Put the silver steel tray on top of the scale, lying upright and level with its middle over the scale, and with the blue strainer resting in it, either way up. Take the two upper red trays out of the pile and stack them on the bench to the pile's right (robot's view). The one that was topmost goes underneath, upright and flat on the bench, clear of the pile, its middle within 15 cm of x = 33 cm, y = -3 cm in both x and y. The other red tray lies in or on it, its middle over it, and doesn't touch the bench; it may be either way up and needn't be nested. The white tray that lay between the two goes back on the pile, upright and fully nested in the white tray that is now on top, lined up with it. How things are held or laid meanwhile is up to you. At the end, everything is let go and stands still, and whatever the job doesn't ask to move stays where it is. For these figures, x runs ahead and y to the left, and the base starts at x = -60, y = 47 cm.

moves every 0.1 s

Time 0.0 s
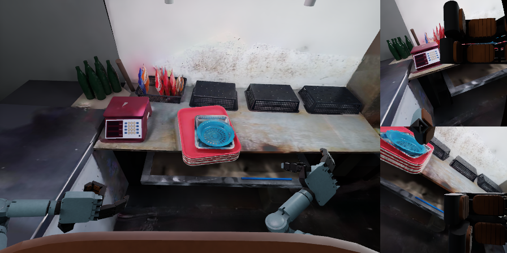C545 R608658349476570568403488478145e601627252 L407677327470545584595509530146e389632245 E500545

R498498496497500505500 L512496499504505502500 B500500502
R494495492494499511500 L524491499508510504500
R493493490493499515500 L531489497510514505500
R493493489492499517500 L535487497512516506500
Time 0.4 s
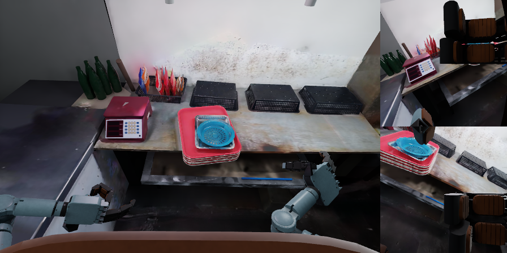C545 R606656345464571560407471479145e605628247 L417673326482531593598513514146e390632244 E500545

R491492488491499519500 L539486497513517507500
R490492486490499521500 L542484496515518507500
R489491485489499523500 L546482496516520507500
R490490485488499524500 L549482496516522508500
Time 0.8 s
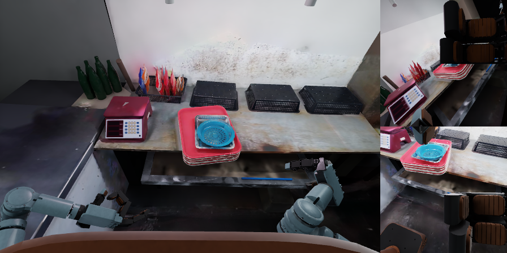C545 R603653339440566546422440485145e608629243 L436667323510508599596524488146e393632243 E500545

R489489484488499525500 L552481496518523509500
R488488484487499525500 L554479496518523509500
R487488484486499526500 L554479495518524509500
R487488484487499527500 L555478496519525509500
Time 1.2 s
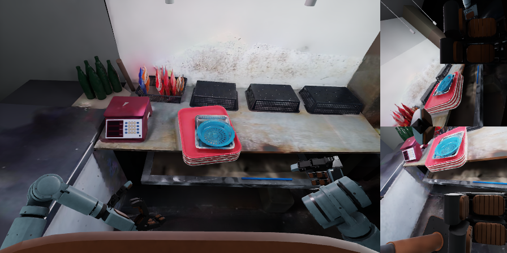C545 R598650330417547531451413501144e607629247 L459659320547486587582544463147e396630250 E500545

R488488485487499526500 L555478496519524509500
R488488485486499525500 L555477496519524509500
R488488486487499524500 L553478496518523509500
R489489487488499524500 L551479497518522508500
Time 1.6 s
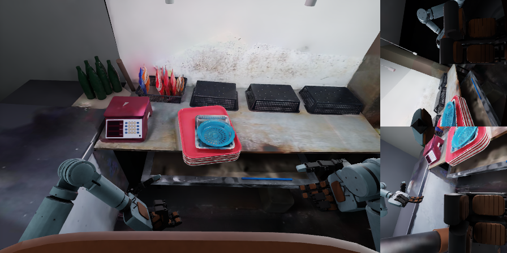C545 R594645323404518522487403520144e606627256 L482651317577474558558567453147e404626262 E500545

R490490487488499522500 L549480497517521507500
R491491488488499520500 L546481496515520507500
R491492489489499519500 L541482496514518507500
R492493489490500517500 L538483497513516506500
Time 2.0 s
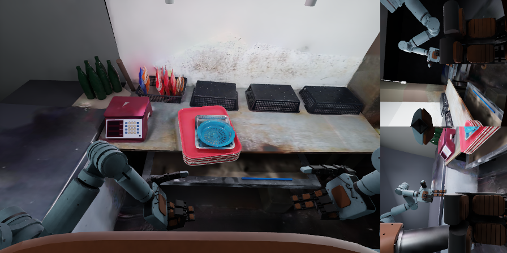C545 R590642317402491520515408536144e606625262 L501644315593474526535583456147e415619272 E500545

R493494491491500514500e509497503 L533486498511514505500
R493495492492499513500e512498500 L529487498510512504500
R497498495496499507500 L517492499505506502500
L505496500
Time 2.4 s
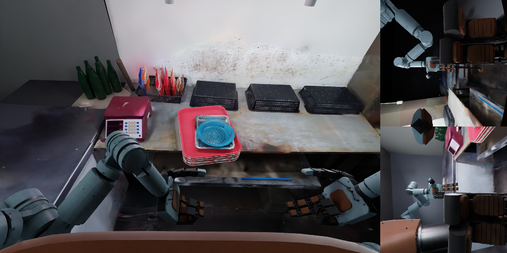C545 R588640314404478519528415544144e609624263 L510641314597477510525588461147e422613277 E500545

L501498500
L502498500
L502498500
L501498500
hold
B505501500
B510501500
B515502500
B518502500
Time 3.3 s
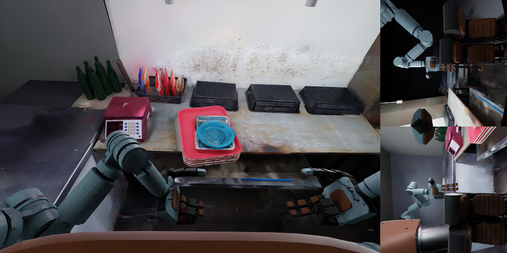C545 R588640314404478520528415544144e609624263 L510641314597477510525589461147e422613277 E500545

B519503500
B519503500
B519503500
B519503500
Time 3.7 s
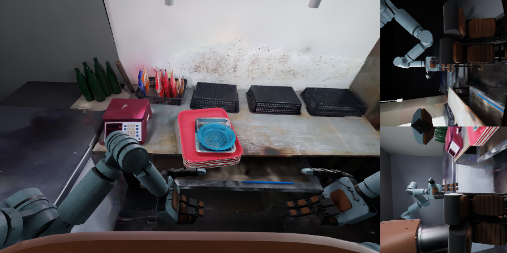C545 R588640314404478520528415544144e609624263 L510641314597477510525589461147e422613277 E500545

B519503500
B519503500
B519503500
B519503500
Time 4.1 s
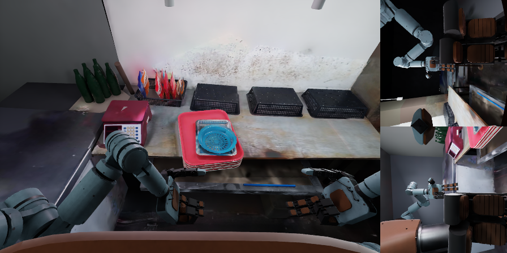C545 R588640314404478520528415544144e609624263 L510641314597477510525589461147e422613277 E500545

B519503500
B519503500
B519503500
B519503500
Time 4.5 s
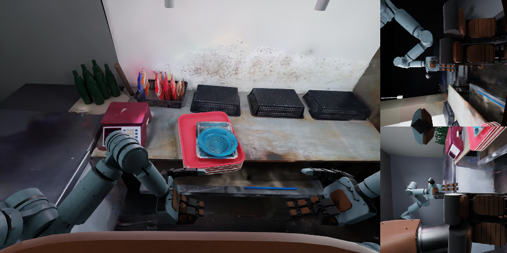C545 R588640314404478520528415544144e609624263 L510641315597477510525589461147e422613277 E500545

B519503500
B519503500
B519503500
B518503500
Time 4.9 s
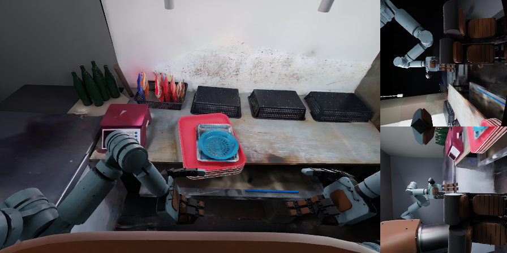C545 R588640314404478520528415544144e609624263 L510641315597477510525589461147e422613277 E500545

B518503500
B518503500
B519503500
B519503500
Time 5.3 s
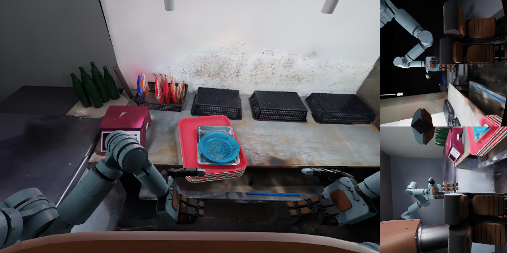C545 R588640314404478520528415544144e609624263 L510641315597477510525589461147e422613277 E500545

B519503500
B519503500
B519503500
B519503500
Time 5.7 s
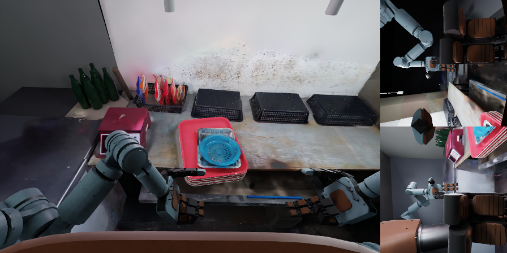C545 R588640314404478520528415544144e609624263 L510641315597477510525589461147e422613277 E500545

B519503500
B519504500
B519504500
B519503500
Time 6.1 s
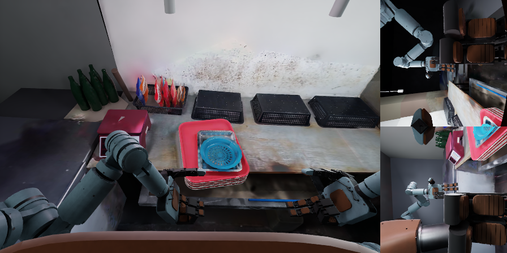C545 R588640314404478520528415544144e609624263 L510641315597477510525589461147e422613277 E500545

B519503500
B519503500
B519503500
B519503500
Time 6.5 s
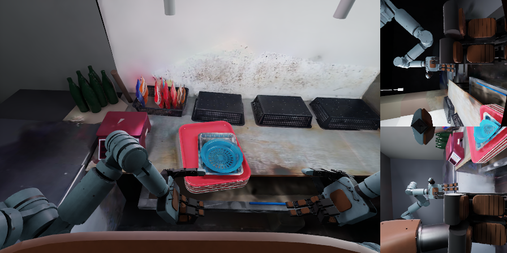C545 R588640314404478520528415544144e609624263 L510641315597477510525589461147e422613277 E500545

B519503500
B519503500
B519503500
B519503500
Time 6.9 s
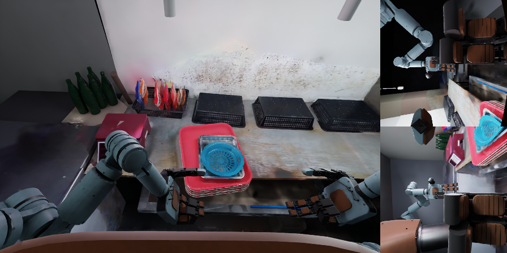C545 R588640314404478520528415544144e609624263 L510641315597477510525589461147e422613277 E500545

B519503500
B518503500
B518503501
B518503500
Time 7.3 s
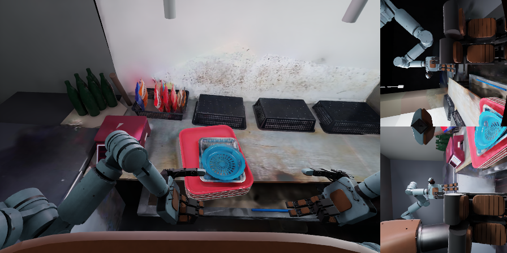C545 R588640314404478520528415544144e609624263 L510641315597477510525589461147e422613277 E500545

B519503500
B519503500
B519503500
B519503500
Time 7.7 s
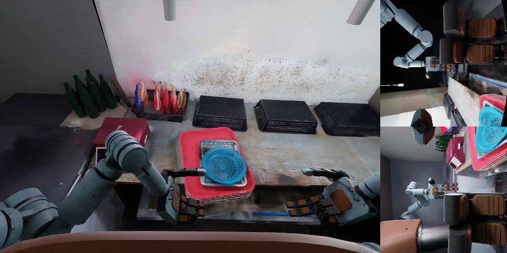C545 R588640314404478520528415544144e609624263 L510641315597477510525589461147e422613277 E500545

B519503500
B519503500
B519503500
B519503500
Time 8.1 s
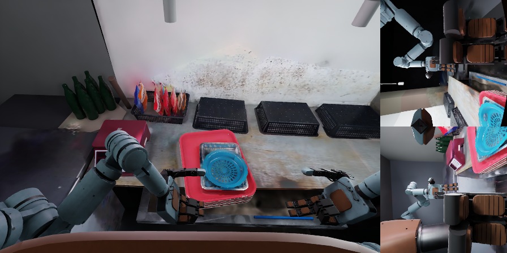C545 R588640314404478520528415544144e609624263 L510641315597477510525589461147e422613277 E500545

B519503500
B519503500
B519503500
B519503500
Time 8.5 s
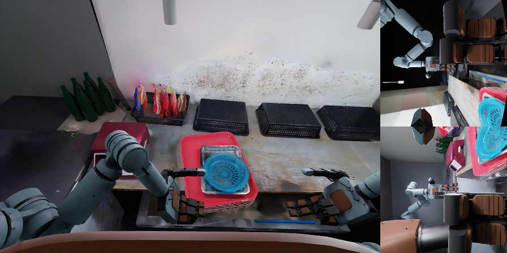C545 R588640314404478520528415544144e609624263 L510641315597477510525589461147e422613277 E500545

B519503500
B519504500
B519504500
B519503500
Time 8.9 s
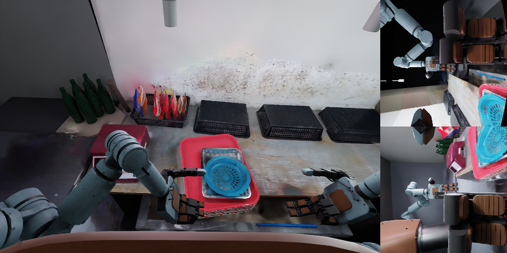C545 R588640314404478520528415544144e609624263 L510641315597477510525589461147e422613277 E500545

B519503500
B519503500
B519503500
B519503500
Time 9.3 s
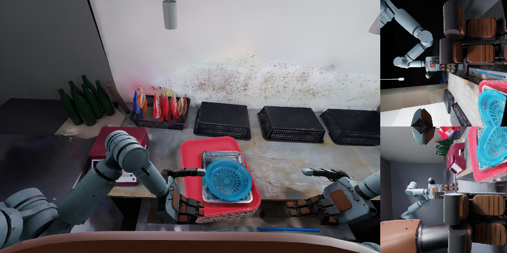C545 R588640314404478520528415544144e609624263 L510641315597477510525589461147e422613277 E500545

B518503500
B518503500
B518503500
B519503500
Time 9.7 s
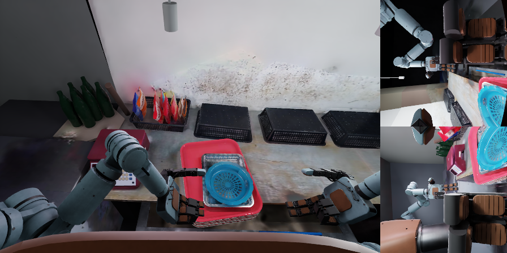C545 R588640314404478520528415544144e609624263 L510641315597477510525589461147e422613277 E500545

B519503500
B519503500
B519503500
B519503500
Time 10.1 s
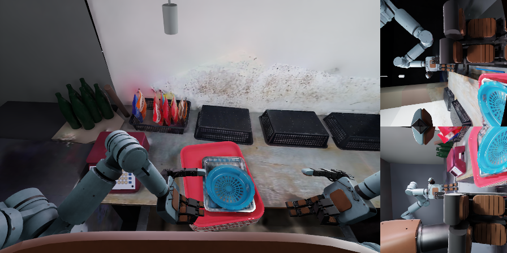C545 R588640314404478520528415544144e609624263 L510641315597477510525589461147e422613277 E500545

B519503500
B519503500
B519503500
B519503500
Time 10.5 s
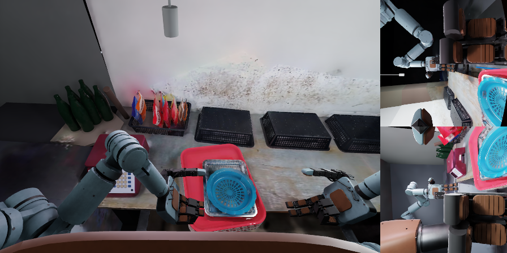C545 R588640314404478520528415544144e609624263 L510641315597477510525589461147e422613277 E500545

B519503500
B519503500
B519503500
B519503500
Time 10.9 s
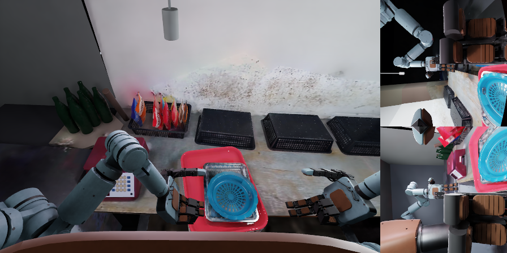C545 R588640314404478520528415544144e609624263 L510641315597477510525589461147e422613277 E500545

B519503500
B519503500
B519503500
B519503500
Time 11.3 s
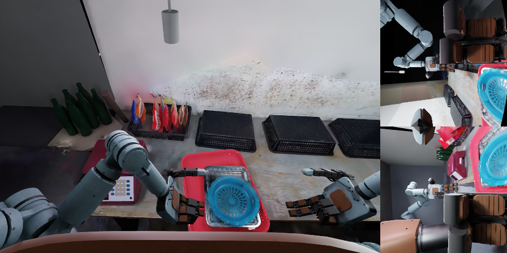C545 R588640314404478520528415544144e609624263 L510641315597477510525589461147e422613277 E500545

B519503500
B519503500
B518504500
B518504500
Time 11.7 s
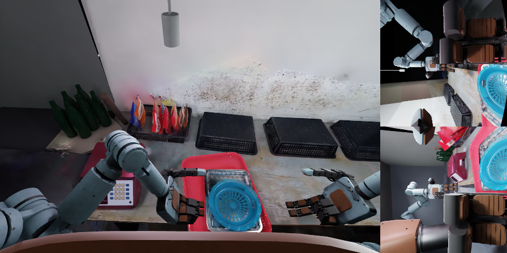C545 R588640314404478520528415544144e609624263 L510641315597477510525589461147e422613277 E500545

B518503500
B519503500
B519503500
B519503500
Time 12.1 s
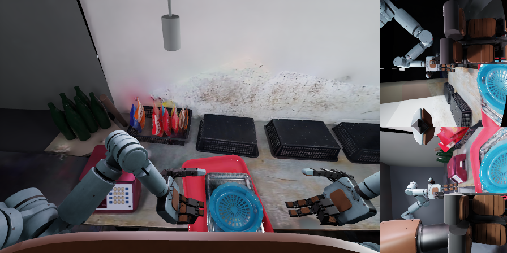C545 R588640314404478520528415544144e609624263 L510641315597477510525589461147e422613277 E500545

B519503500
B519503500
B519503500
B519503500
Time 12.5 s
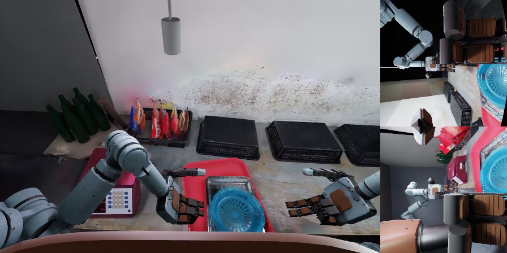C545 R588640314404478520528415544144e609624263 L510641315597477510525589461147e422613277 E500545

B519503500
B519503500
B519503500
B519503500
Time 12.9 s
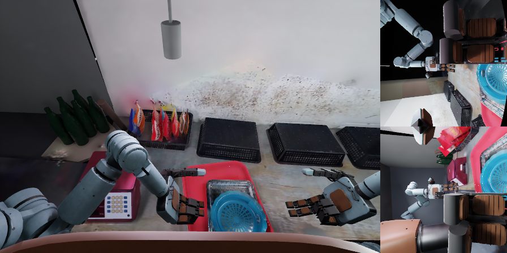C545 R588640314404478520528415544144e609624263 L510641315597477510525589461147e422613277 E500545

B519503500
B519503500
B519503500
B514503500
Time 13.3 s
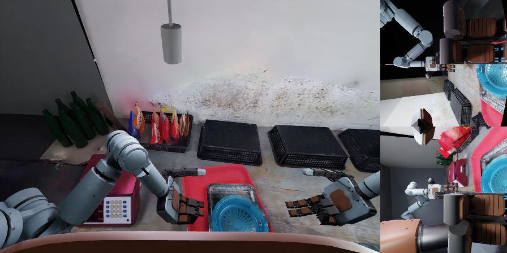C545 R588640314404478520528415544144e609624262 L510641315597477510525589461147e422613277 E500545

B509502500
hold
hold
hold
R500507500e500507500 L500507500e499507500
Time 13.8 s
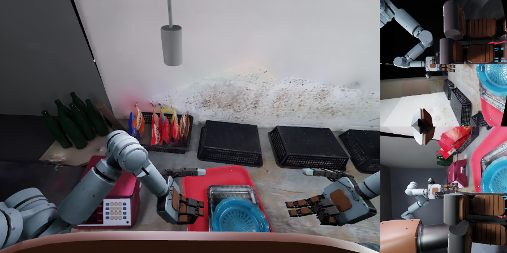C545 R588640314404478520528415544144e609624263 L510640315597477510525589461147e422613277 E500545

R500514500e500514500 L500514500e499514500
R500518500e499517499 L500518500e499517499
R500516499e500518501 L500516499e500518500
R500518500e501519501 L500518500e500520500
